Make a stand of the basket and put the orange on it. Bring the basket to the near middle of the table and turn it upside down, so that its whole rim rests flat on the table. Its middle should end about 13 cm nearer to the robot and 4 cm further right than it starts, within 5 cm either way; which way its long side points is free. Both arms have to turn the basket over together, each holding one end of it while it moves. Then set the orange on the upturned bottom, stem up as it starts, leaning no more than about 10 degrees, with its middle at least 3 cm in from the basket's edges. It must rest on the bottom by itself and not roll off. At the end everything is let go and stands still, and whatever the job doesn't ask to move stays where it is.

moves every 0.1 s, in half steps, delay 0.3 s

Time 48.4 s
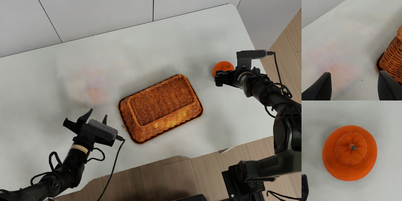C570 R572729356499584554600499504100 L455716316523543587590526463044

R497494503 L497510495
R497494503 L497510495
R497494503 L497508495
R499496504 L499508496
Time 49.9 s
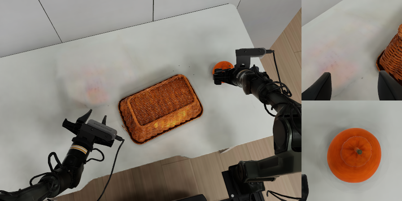C570 R571728357498584553600500504100 L455717315523544587590525464044

R495548538
R497528526
R498524522
R498522520
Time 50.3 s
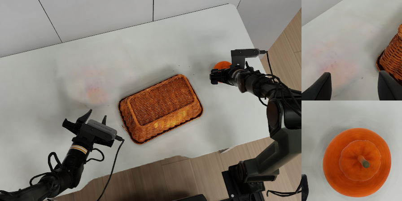C570 R570738362497585552600500505100 L455717315523544587590525464044

R500524521
R499520516
R500518515504500501500
R500516515
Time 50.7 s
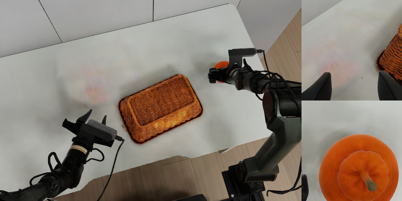C570 R569742365497585552600500506100 L455717315523544587590525464044

R499516516
R499516516
R501512513
R500506508
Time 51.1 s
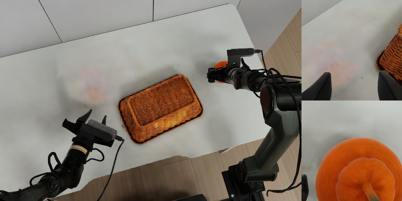C570 R569745366497585553600500505100 L455717315523544587590525464044

R499504504
R501502504
R501502504
R501502504
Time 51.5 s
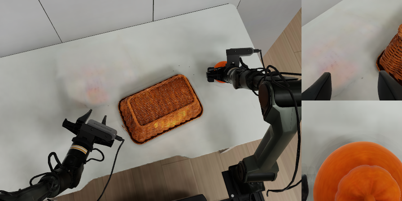C570 R569747368497585553600500506100 L455717315523544587590525464044

hold
hold
hold
hold
hold
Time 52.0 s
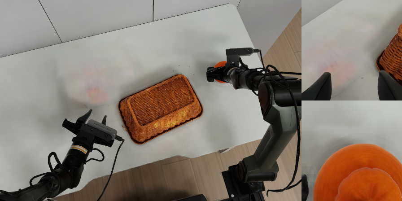C570 R569747368497584554600500506100 L455717315523544587590525464044

R501500498500500500495
R501500498500500500495
R501500498500500500491
R501502498500500500491
R501500498500500500491
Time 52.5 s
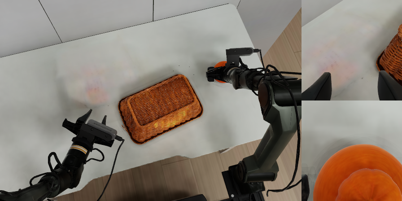C570 R569747368496584554600500506097 L455717315523544587590525464044

R501502498498500499491
R501502498498500499491
R499502498498500499491
R501502498498500501491
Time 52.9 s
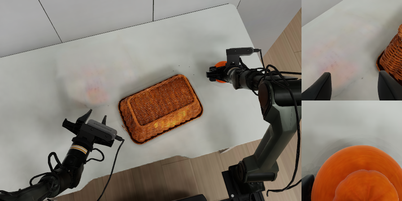C570 R569747369496584554600500506084 L455717315523544587590525464044

R499502498498500499491
R499502498499502502491
R501500498498500499495
R501500498500500500495
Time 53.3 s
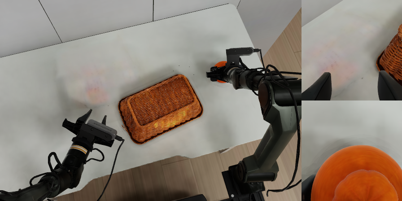C570 R569747368496584554600500506077 L455717315523544587590525464044

R493476494498498499495
R488450490500500500505
R470418481500492500500
R454390479504486501500
